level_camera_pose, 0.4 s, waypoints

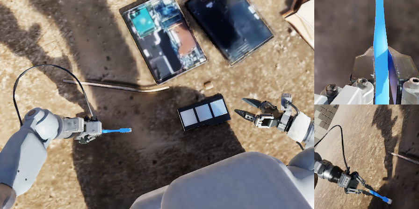R 241 1154 188, -90 19 40, 38 80 47, 101. L -192 1396 128, 50 87 2, 5 -1 -100, 11. Camera 1452, 0 99 16, 100 0 0
R560789297410519540538580547101 L452849282550587502505499400011

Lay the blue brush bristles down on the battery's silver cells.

R560788297410519540538580547101 L490845290549587506517497401000
